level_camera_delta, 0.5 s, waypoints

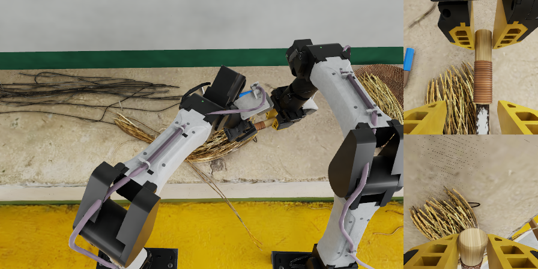R 199 695 315, -27 95 -16, 37 -5 -93, 22. L 116 659 298, 57 79 23, 39 -1 -92, 44. Camera 787, 0 93 37, 100 0 0

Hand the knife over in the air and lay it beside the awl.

R504493510503496502478 L503498491501500500499
